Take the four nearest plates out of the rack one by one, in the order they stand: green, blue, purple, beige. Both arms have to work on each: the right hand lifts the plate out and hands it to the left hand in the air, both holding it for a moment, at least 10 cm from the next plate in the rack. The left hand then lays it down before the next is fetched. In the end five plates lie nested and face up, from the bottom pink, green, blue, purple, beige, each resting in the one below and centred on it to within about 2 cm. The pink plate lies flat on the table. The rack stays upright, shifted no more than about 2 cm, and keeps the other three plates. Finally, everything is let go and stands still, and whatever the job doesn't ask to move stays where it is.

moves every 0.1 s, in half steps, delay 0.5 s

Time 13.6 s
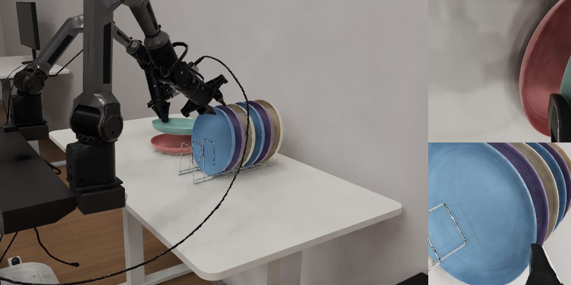C517 R507575563551553568575434497028 L460610661524592469560461430003

hold
hold
hold
L502504500508500498497
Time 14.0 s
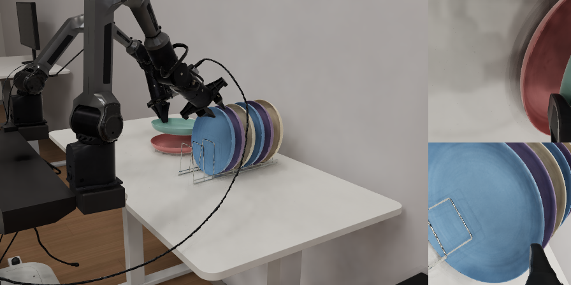C517 R507577562550555567576435497028 L459610661523592469560461430003

L502510500514500497497
L502524500520500496497
L505534497521502494497
L507534496517502494497
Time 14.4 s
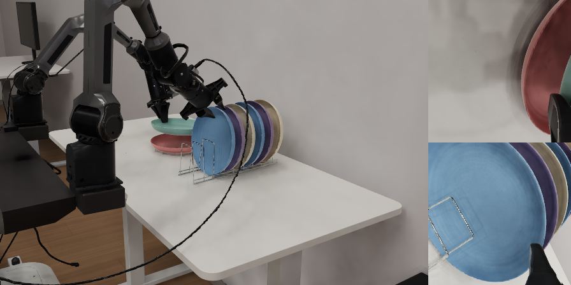C517 R506577562550555567576435497028 L459611661523592469560462430003

L507528496511504496497
R506504509498498498500 L508516498507502496537
R512508518 L505510497504502497537
R524518536495498497500 L501506494502502498526
R535522550495496497500 L500502492500502500507
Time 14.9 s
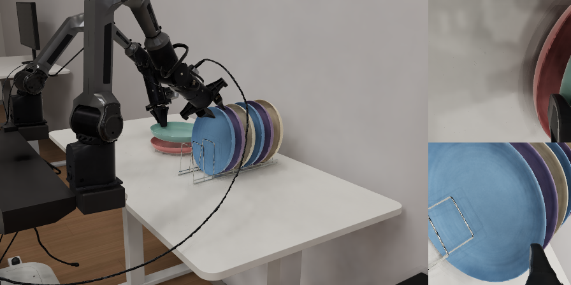C517 R507577562550555567576435497029 L458616661524594477560467427003

R537524552495496497500 L495482497
R534524548 L492464500
R525516532 L487442507
R516506521 L482430510
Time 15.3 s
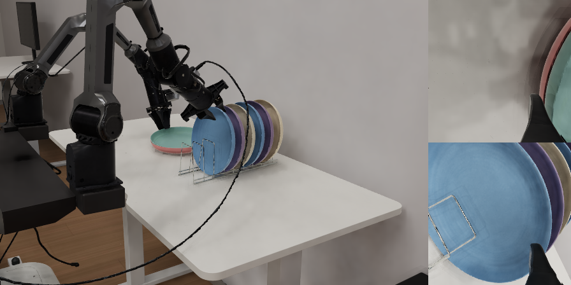C517 R508579564549557566576436499029 L459617662525595480560469426039

R509498513 L480438510
R506492509 L484450511
R504492507 L491472508
R504492507 L495486505
